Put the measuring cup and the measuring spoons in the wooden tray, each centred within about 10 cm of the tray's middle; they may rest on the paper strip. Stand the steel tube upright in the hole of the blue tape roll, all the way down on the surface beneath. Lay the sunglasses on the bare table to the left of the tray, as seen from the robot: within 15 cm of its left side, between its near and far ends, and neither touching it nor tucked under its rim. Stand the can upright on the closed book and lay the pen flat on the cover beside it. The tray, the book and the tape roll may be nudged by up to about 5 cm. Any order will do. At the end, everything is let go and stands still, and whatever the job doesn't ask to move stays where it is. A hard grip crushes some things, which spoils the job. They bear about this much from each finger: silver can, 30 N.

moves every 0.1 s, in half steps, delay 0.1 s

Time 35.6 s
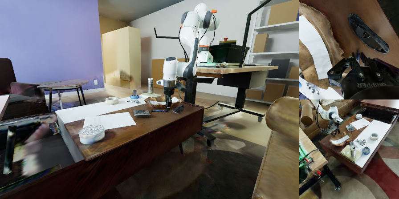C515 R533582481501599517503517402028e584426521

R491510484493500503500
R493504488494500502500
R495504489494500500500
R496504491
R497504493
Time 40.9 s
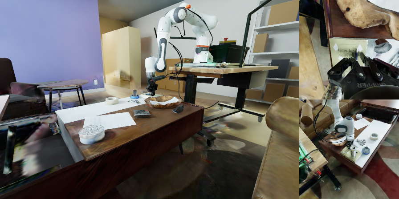C515 R508575565510599509427514433028e550409557

R501448497
R463432472494496507500
R426418446486492512500
R407442430482490514510
R398472425480490515510
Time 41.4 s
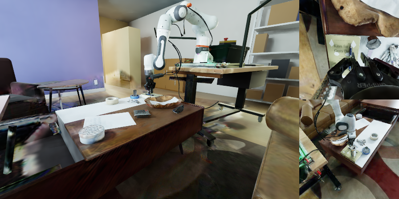C515 R500569561505600507429509430030e551406557

R429494449486494508507
R461506473490498502500
R485512491
R498510494
R500508496
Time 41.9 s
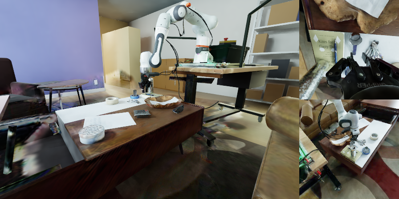C515 R489566554499600501430501428038e550406558

R502504495
hold
hold
hold
hold
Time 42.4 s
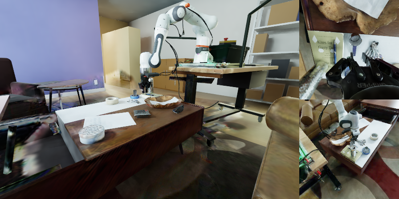C515 R489567554501600499430500428038e549407560

hold
hold
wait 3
R503522501
R504544500503502501500
R502570499
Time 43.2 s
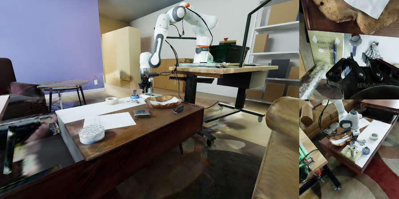C515 R490568553501600499431500428038e549408560

R499588498
R493588499
R488580498
R486560497500504504500
R483542496500504504500
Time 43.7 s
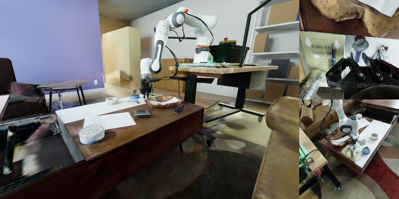C515 R492580554503600500432502427038e549418560

R483524496500506504500
R486514497500506504500
R488508498500506504500
R491506499500506504500
R491506499502506504500
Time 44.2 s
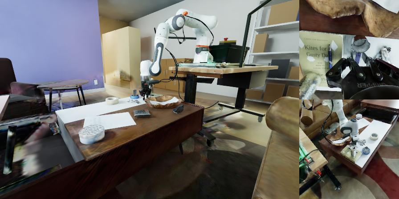C515 R491583553502600500432501427038e549422560

R492506501
R494506500501504502462
R496504502501502502462
R496502502501500502465
R496500502501500502476
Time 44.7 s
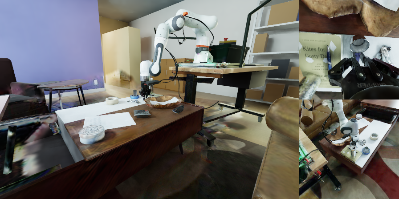C515 R491584553502600500430501429021e549423560

R496500502501500502482
R499500503501500502482
R499500503501500502482
hold
hold
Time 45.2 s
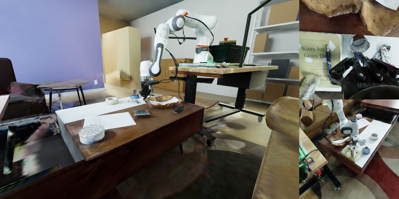C515 R490584553501600500430500429018e549423560

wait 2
R503480501
R503460501
R510414498500498500490
R519370492501496497490
R553346472500492496490
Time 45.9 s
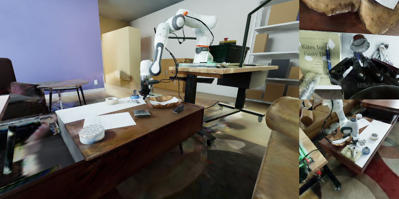C515 R489581553498600500430499429018e549420560

R588340451500488494490
R630366432500484494490
R660396421500484496490
R674430418502484495490
R675454420503486497490
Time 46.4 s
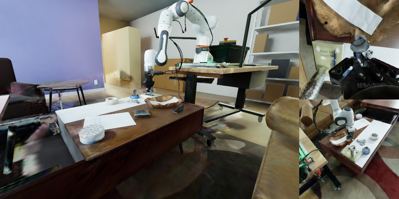C515 R501562542499600499435498424018e553400554

R667480423503488497490
R659496424501490497490
R636534436501492497490
R612566447502492499490
R570588471502494499490
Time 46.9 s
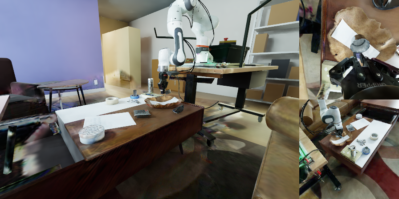C515 R530563525501600499442500418018e561397543

R537600489503496501490
R507584497
R492564497
R489540494
R489522494
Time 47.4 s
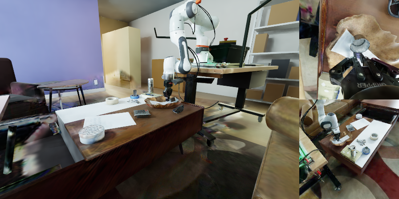C515 R538578523501600501444501417018e562410538

R491508495
R495502498
R496498500
R498498501
R498496501
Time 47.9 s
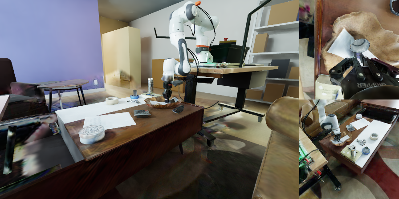C515 R537580522500600500444500417018e562413538

hold
hold
hold
hold
hold
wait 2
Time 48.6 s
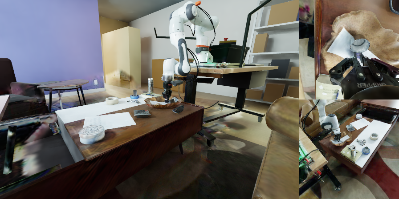C515 R537580522500600500444500417018e562413538

hold
hold
hold
hold
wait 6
R503500501499500498516
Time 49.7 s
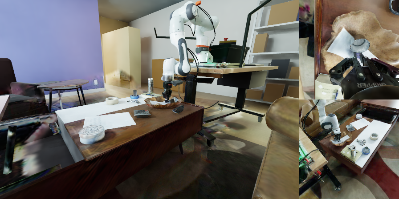C515 R537580522500600500444500417018e563413537

R501500502500500500516
R501498502500500500516
R501498502500500500508
R501476502
R501454502
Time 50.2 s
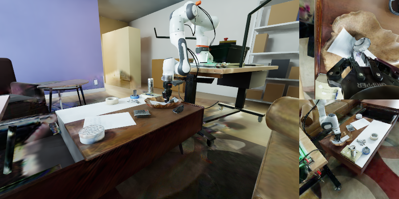C515 R537580522500600500444500417034e563411538

R467424509500496500500
R433402517501494502500
R390412528503490503514
R361430535504486505514
R345462538505482507511
